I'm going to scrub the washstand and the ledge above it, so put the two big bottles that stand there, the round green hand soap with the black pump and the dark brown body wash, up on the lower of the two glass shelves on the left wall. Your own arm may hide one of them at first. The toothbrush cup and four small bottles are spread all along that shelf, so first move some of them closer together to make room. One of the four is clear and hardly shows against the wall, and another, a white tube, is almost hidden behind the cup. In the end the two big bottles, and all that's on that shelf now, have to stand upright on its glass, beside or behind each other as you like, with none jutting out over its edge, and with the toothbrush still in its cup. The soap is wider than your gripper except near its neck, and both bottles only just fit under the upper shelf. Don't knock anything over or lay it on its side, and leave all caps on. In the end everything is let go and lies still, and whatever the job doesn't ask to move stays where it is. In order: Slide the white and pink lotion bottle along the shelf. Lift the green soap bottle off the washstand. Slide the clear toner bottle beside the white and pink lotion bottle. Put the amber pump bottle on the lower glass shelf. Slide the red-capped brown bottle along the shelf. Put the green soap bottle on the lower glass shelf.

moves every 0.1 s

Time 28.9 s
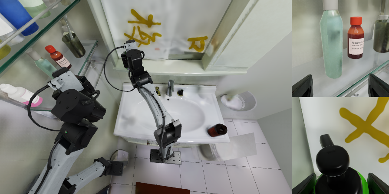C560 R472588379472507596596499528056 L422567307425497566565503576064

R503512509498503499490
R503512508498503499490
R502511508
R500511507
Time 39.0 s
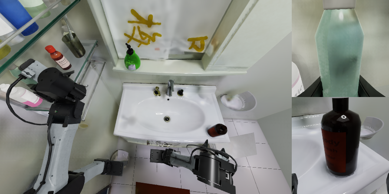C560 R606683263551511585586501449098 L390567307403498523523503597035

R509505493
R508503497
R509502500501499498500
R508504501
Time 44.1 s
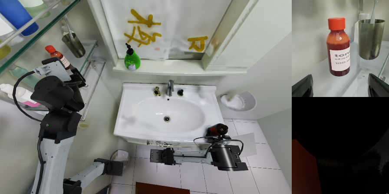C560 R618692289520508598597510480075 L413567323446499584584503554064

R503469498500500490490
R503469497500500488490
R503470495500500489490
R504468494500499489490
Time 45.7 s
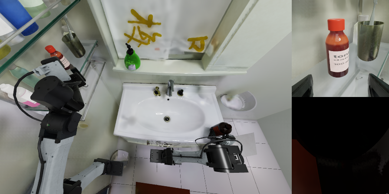C560 R618682288519505598598503481075 L413567324446498584584501554064

hold
R502499500
R502500500
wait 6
R500495498 L497500503499499500500
R499490497 L495499507
R491477499 L489498516500497500500
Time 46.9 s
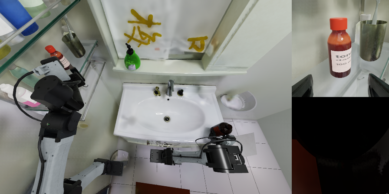C560 R618680288519505598598503481075 L411568325445499583583502555064

R483467502 L486495524500496500500
R481471504 L489491521501497500500
R477476507 L491489516
R473480510500500505490 L492486513504500500500
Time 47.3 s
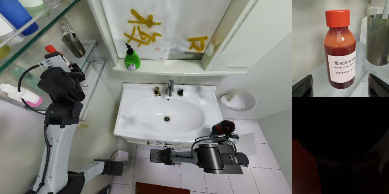C560 R614668288520505598598497480075 L406570332441501580580504559064

R469477513500500505490 L491484514504500500500
R477482513500500504490 L494487512503500500500
R477483514500500505490 L495490512
R475485514500500508490 L495489512
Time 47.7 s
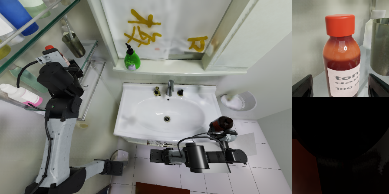C560 R606659291518504598598496482075 L403569336439501579579503561064

R470480516500499507490 L493488513503502500500
R477484513500500504490 L496489510503502500500
R478486513500500504490 L498490509503502500500
R476488513500500507490 L499488508503502500500
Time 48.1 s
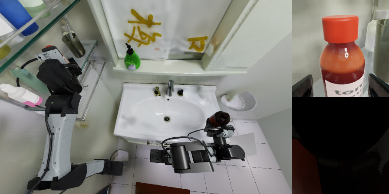C560 R598649295515504599599495485075 L401569339439501579579503561064

R472484515499499507490 L498488507503502500500
R478487512499499506490 L499489506503502500500
R479486512500499504490 L501490504502502500500
R478486512500499505490 L502490502503502500500
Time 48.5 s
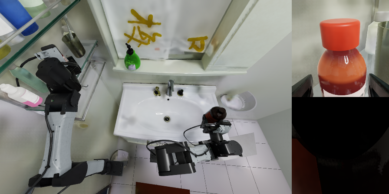C560 R589641299512504599599497488075 L400569341439501580580503561064

R473482514499498505490 L501490501503501500500
R479487511499499505490 L501491501
R481484511500499503490 L501491501
R481481511500499503490 L501492501
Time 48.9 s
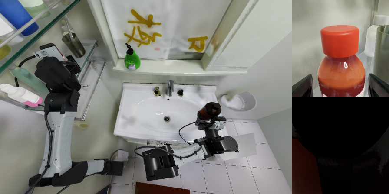C560 R579635302507505600600499493075 L400567341440499580580502560064

R477476513499498503490 L501495501
R483477511 L501498501
R484473510500498499490
R482472510500498500490
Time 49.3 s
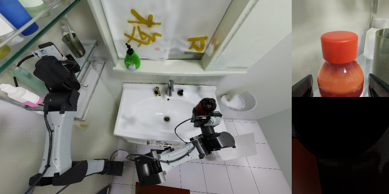C560 R571629305503506600600501497075 L400566341440499580580502560064

R477470512500497500490
R483474510
R482473509501498500490 L500500500500501500460
R481474509500498502490 L500500500500500500460
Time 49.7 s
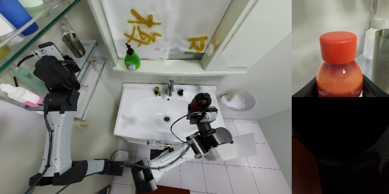C560 R562621307497505600600499503075 L400566341440498580580502560043

R476470510499497503490 L500501500499500500478
R483474508 L500500499500500500479
R483473507501498500490 L500500499500500500479
R481474508500498501490
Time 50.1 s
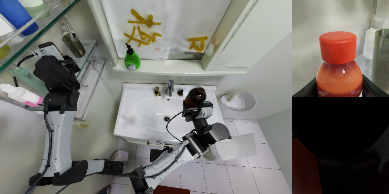C560 R552612309490505599599499510075 L400566341440499580580502560042

R477471509499497502490
R483474508
R483473507501499500490 L500499499
R481473508500499502490 L500498500
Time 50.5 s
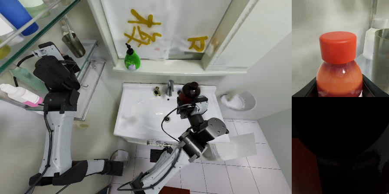C560 R543604310483505598599498517075 L400566341440499580580502560042

R478471509499498503490 L500496500
R485475508 L500496500
R486475508500501501490 L499495502
R485475509499501502490 L498494504
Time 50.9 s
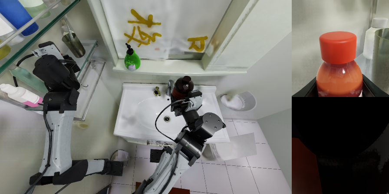C560 R533596311477505597597498524075 L400566342440500580580502560042

R480471510499500502490 L497494506
R489476509 L497494504
R492479511499503502490 L497495504
R493483514497503504490 L497495504
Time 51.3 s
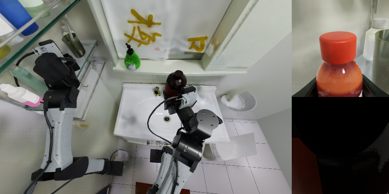C560 R524588310471504596596497529075 L399566344440500580580502560042

R490482515497502503490 L496495504
R493482513498503502490 L496495504
R496484512499504502490 L497495504
R498487512499505502490 L498495503
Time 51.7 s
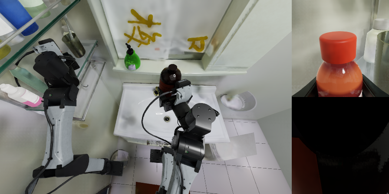C560 R518582311468504595595497532075 L398566345440500580580502560042

R499490512498505502490 L498496503
R503493512498505502490 L498496502
R504494512498505502490 L498496501
R502494511498504502490 L499497500
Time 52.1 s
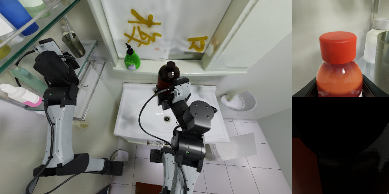C560 R516580312468505595595498532075 L398566346440500580580502560042

R499493510498503502490 L499498500
R500492510499502502490 L499499500
R503494510499503502490 L499501501
R504497510499503502490 L499502501
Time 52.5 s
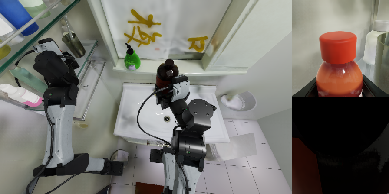C560 R515579312468505595595498532075 L398566346440499580580502560042

R504498509499503502490 L499504501
R503498509499503502490 L499505501
R503498509499503502490 L499505500
R503498508 L499504500
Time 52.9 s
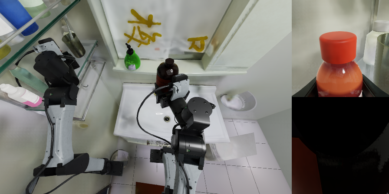C560 R515579314469506595595499531075 L398566346440499580580502560042

R503498505 L499504500
R502497501 L499502499
R500497499 L500502498
R499498499 L500502498
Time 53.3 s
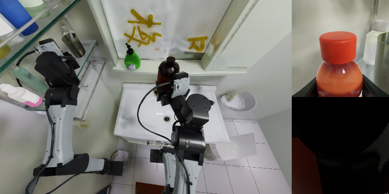C560 R516579316471507596596501529075 L398566346441498580580501560042

R499497498 L500502499
R499498498
hold
hold
hold
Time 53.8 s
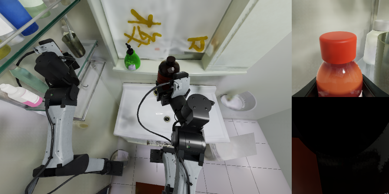C560 R516579316471506596596501529075 L398566346441498580580501559042

L499501500499500500514
L499502500499500500510
L500501500499500500507
hold
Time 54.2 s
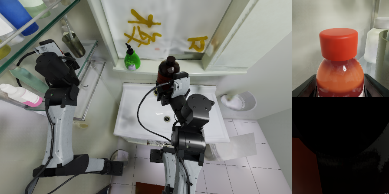C560 R516579316471506596596501529075 L398567346440499580580502560052

L501498500
L501497500
L500497500
L500497500
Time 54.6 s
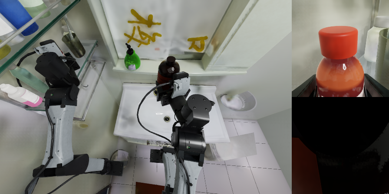C560 R516579315471506596596500529075 L398568346440500580580502560052

L503496497
L505496494
L512496483
L518495472
L524495470501502500500
L523495473501503500500
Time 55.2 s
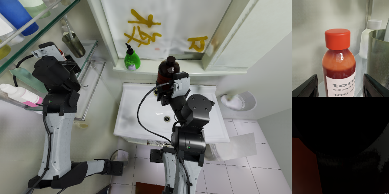C560 R516579315471506596596500529075 L403565339443498582582501557052

L527498485500505500528
L535501496499508501528
L541503504499509501514
L542503506499510501500
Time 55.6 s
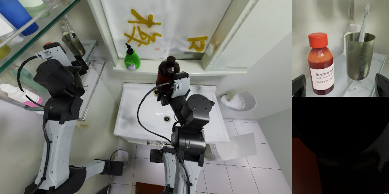C560 R516579315471506596596500529075 L415563336451497587587500549080

L542503506500510502500
L541503507500510502500
L542508509500511502500
L542512510500513503500
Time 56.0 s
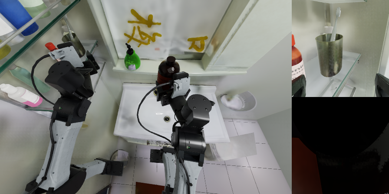C560 R516579315471506596596500529075 L428562338462494592593498538080

L542520512500514504500
L542523512501516504500
L541526509502518504500
L540529508502519504500
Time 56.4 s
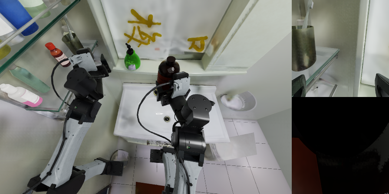C560 R516579315471506596596500529075 L439569342476490597597498524080

L539533507502520504500
L539535508502520504500
L538535507502520504500
L537533506502519504500
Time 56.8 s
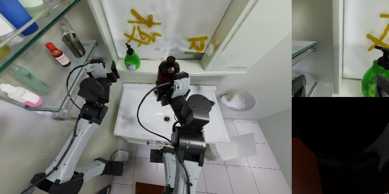C560 R516579315471506596596500529075 L448580345493486599600498507080

L535530505502517503500
L532525503502515503500
L529523503502514502500
L526522505501512502500
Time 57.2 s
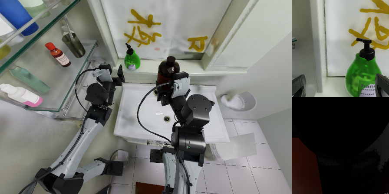C560 R516579315471506596596500529075 L455585346505482598600499495080

L524523506500511502500
L524524508499511502500
L523525509498510502500
L520523508498509501500
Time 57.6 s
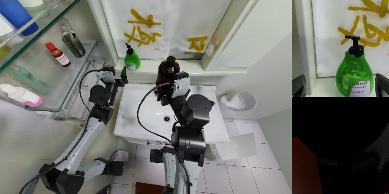C560 R516579315471506596596500529075 L460588347514479597599500485080

L518520507498508501500
L516519507499508501500
L514518507499507501500
L513519508498508501500
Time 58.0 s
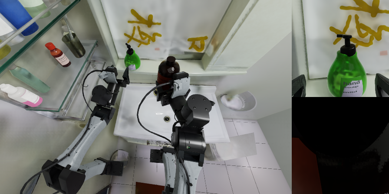C560 R516579315471506596596500529075 L463589348521477595598500479080

L513518510498509501500
L511516508498507501500
L507515507498505501500
L504511504
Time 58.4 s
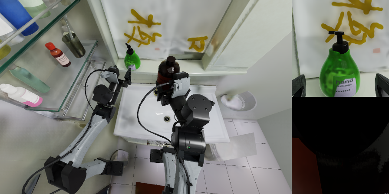C560 R516579315471506596596500529075 L465591349527478594596500473080

L502511504
L502511505
L502512505
L502512504
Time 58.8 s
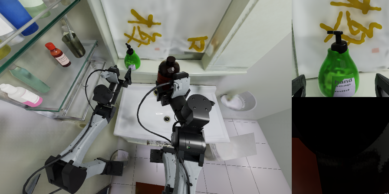C560 R516579315471506596596500529075 L466592350528478593596500472080

L501509503
L500504502
hold
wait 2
L503498510
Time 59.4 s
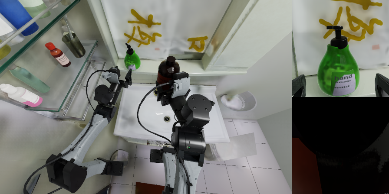C560 R516579315471506596596500529075 L466594350528479594596500471080

L506496521
L509490532
L509478536503499499500
L508472532504499498500
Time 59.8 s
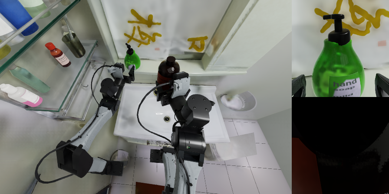C560 R516579315471506596596500529075 L469597362528482594596500471080

L508473533504499498500
L509475535504499499500
L507478530503499499500
L505481525
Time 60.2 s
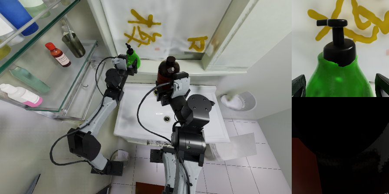C560 R516579315471506596596500529075 L473595374528482594596500471080

L505480522503499499500
L504479517504499499500
L503482513504499499500
L501484507503499499500
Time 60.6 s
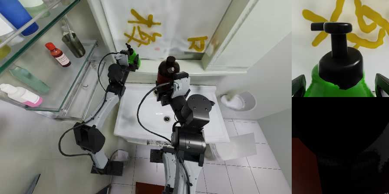C560 R516579315471506596596500529075 L475593380528481594596500472080

L500485502
L499486500
L499486499
L499486499
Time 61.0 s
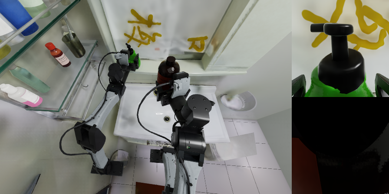C560 R516579315471506596596500529075 L475593381528481594596500472080

L499486499
L499488499502500499460
L499493500501500500460
L500498500500500500460
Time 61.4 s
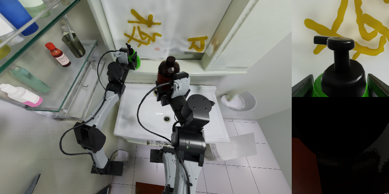C560 R516579315471506596596500529075 L474590381527480594596500472061

L500498500501500500460
L500498500501500500460
L500498500
L500498500
L500498499
L500498499
L500490499
L500481499
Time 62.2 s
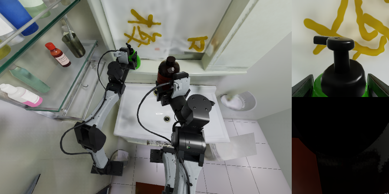C560 R516579315471506596596500529075 L475590381527481594596500472061

L499472495501497500490
L496464490503494499490
L491457477505488499490
L485449466507483499490
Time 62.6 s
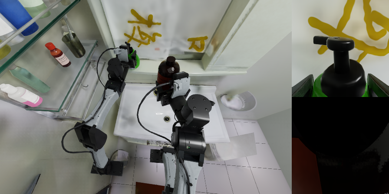C560 R516579315471506596596500529075 L473590383521486597598500478061

L483444453507481499490
L483444455508485499490
L476439449510484499490
L471443445509482499490
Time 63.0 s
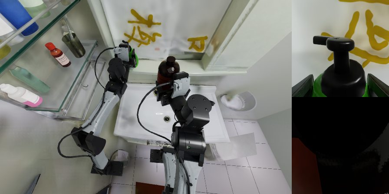C560 R516579315471506596596500529075 L471582375507485599600501493061

L470450442507480500490
L471453440506480500490
L470455440505480500490
L468458441505479500490
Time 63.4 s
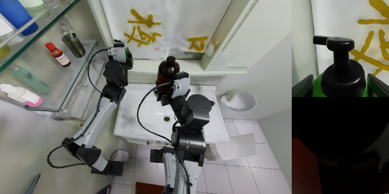C560 R516579315471506596596500529075 L465573363488482598599502512061

L466460442504479500490
L466463442504479500490
L466465442503479500490
L467466442503480500490
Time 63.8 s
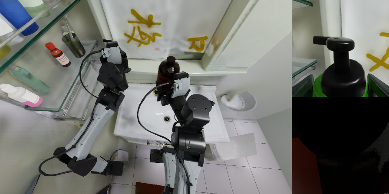C560 R516579315471506596596500529075 L458566351469480593595503532061

L467467443503480500490
L467469444502481500490
L469472447501483500490
L471475449501484501490
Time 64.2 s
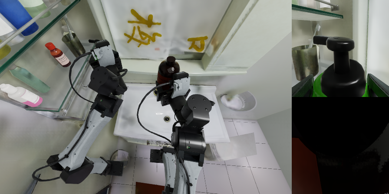C560 R516579315471506596596500529075 L450558339451478585586501550061

L474477455501487501490
L477481460499489502490
L481485466499491502490
L485486470499493503490
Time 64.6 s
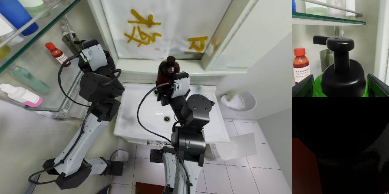C560 R516579315471506596596500529075 L443554330439478576578499562061

L487487473499495503490
L488488476499496504490
L489488478499497504490
L491488481499499504490
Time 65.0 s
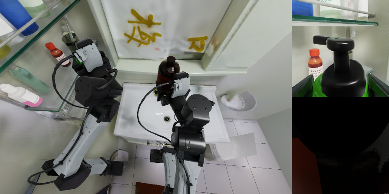C560 R516579315471506596596500529075 L440552326433480571573500568061

L492488483500499504490
L491486484502499503490
L490486485502498503490
L491487487501499504490
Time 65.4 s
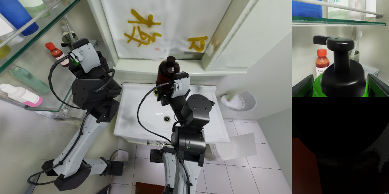C560 R516579315471506596596500529075 L438551324430480568570500572061

L495488489500501505490
L497489491501502505490
L498488492502503504490
L498488492502503504490
